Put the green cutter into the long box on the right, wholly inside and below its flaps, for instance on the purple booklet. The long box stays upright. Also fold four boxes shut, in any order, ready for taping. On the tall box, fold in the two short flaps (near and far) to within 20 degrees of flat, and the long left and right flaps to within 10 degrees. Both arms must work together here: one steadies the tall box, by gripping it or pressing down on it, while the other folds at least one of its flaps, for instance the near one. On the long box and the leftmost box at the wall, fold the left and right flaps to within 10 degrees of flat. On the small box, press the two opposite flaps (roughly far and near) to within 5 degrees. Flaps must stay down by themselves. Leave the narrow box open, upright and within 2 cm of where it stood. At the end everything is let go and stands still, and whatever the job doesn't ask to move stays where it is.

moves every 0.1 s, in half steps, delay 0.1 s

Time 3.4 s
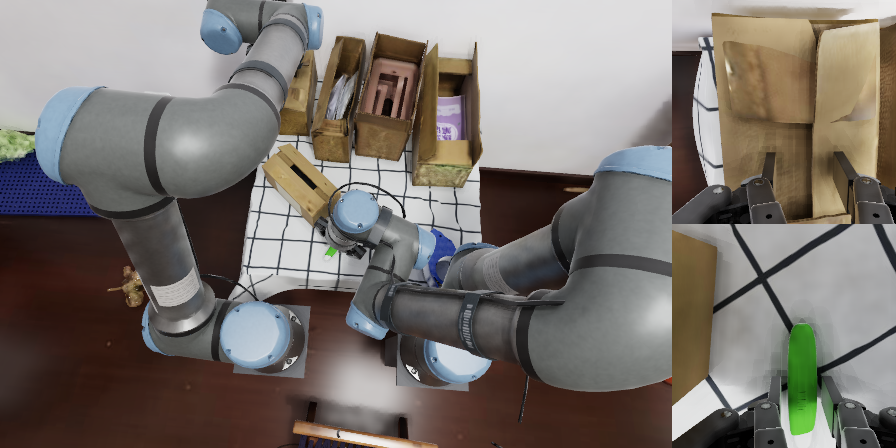C572 R498742313489599508579514441024 L468711418525597498596475491041

R502500499500500500481 L500504500
R500500500500500500481
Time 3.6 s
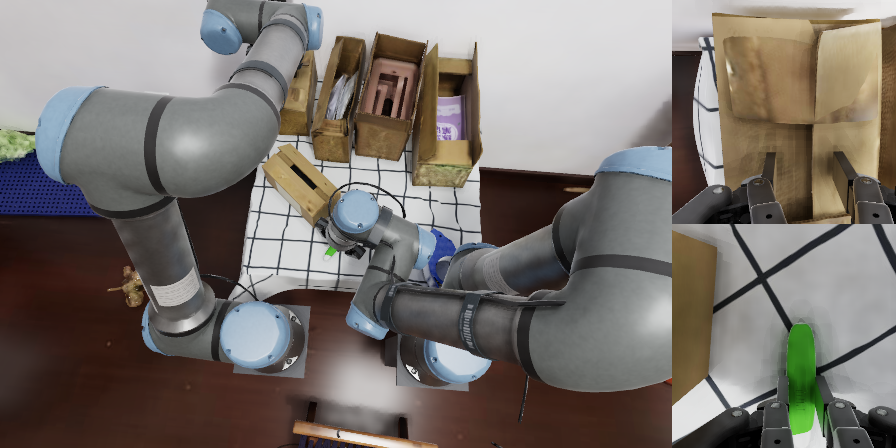C572 R498742313489599508579514441019 L468712418525597498596475491041

R500500500500500500481
hold
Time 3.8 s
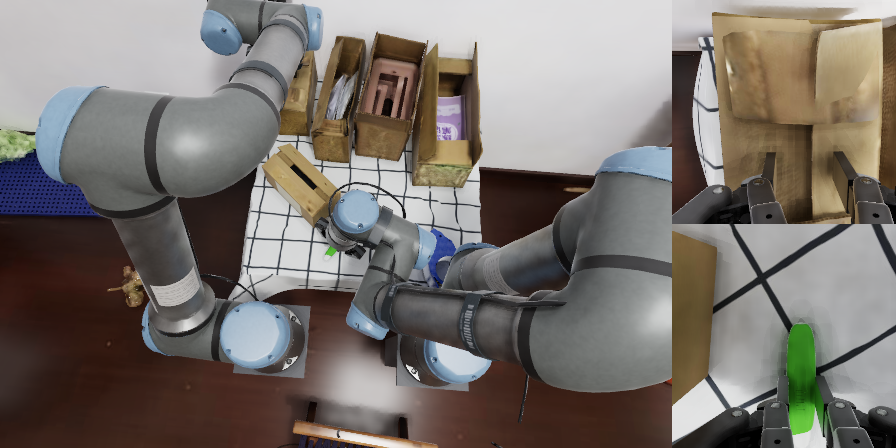C572 R498742313489599508579514441019 L468712418525597498596475491041

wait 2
R500486500 L500486500
R500472500 L500472500
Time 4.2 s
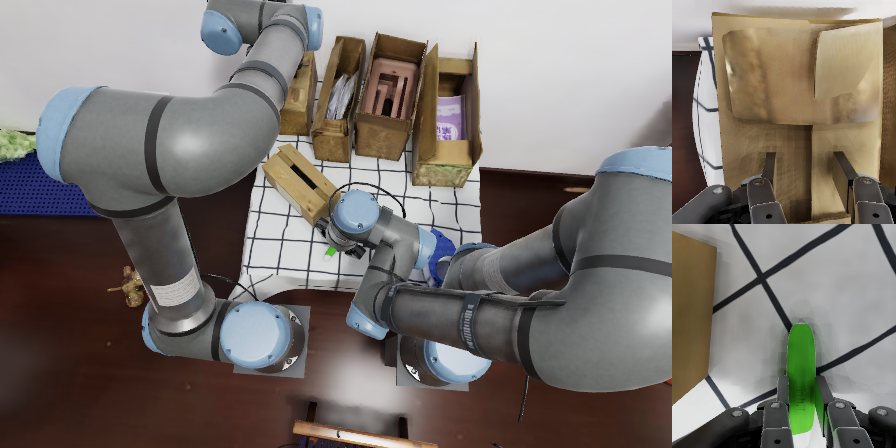C572 R498741313489599508579514441019 L468712418525597497596475491041

R500430500 L499434498
R500402500 L499404498
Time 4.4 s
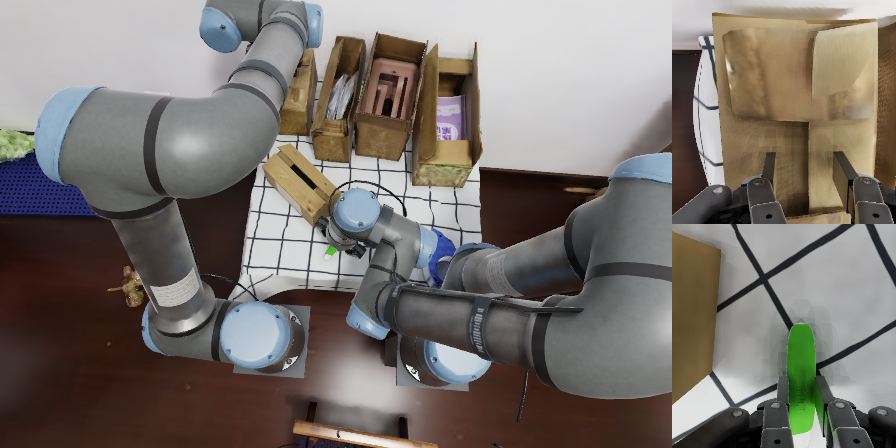C572 R498738313489599508579514441019 L468709418525597497596475491041

R504368507 L503400474501502502500
R513358515 L506418453502502506500
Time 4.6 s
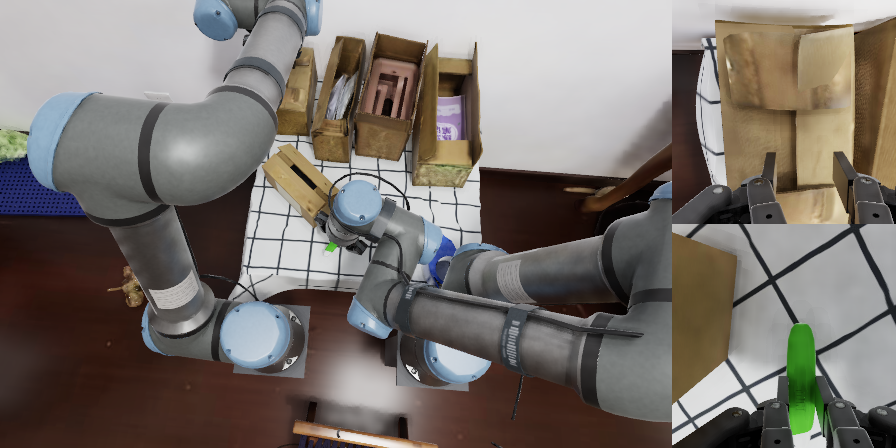C572 R498728313489599508579514441019 L468701418525597497596475491041

R531356535499504498490 L514454407503504510506
R544362548497508497490 L516476379504504513506
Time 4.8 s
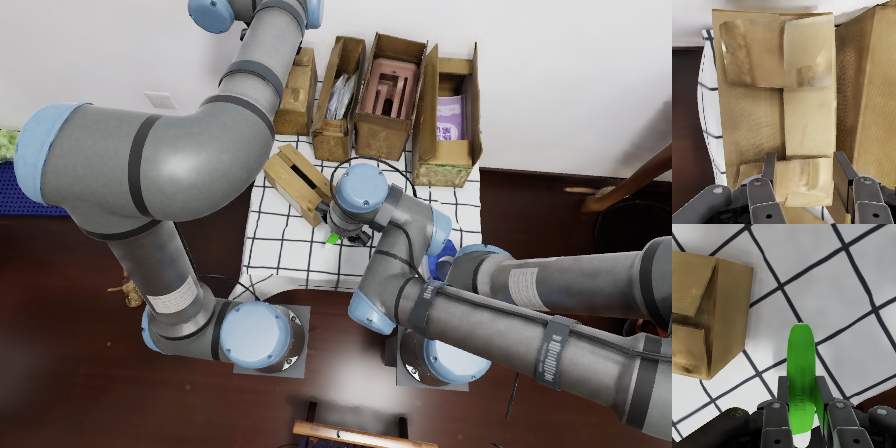C572 R500712316489599508579514440019 L469693410522598497597478490041

R559374563497510497490 L521492353504506515510
R564378567497510497490 L521494351502506516505
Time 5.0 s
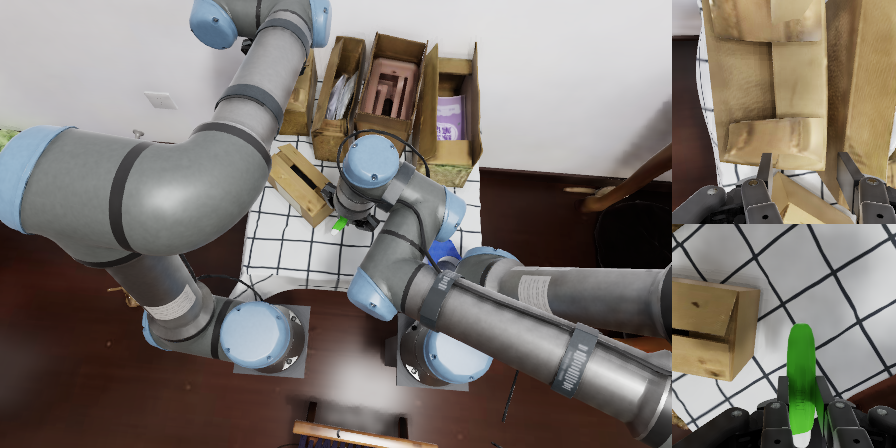C572 R504703320491599508578512438019 L470693400519598498598481488046

R584394570497510497490 L520498349502506516509
R598406568495512497490 L520498349502506516505
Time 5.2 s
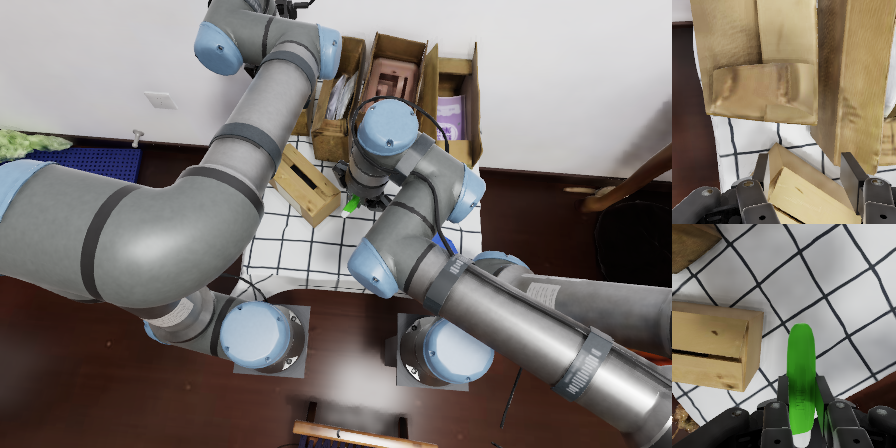C572 R510692326492599507576511436019 L472693386513599498598486486051

R619438562495512497490 L520514355504506515507
R631460559497512497490 L520530362504506515500
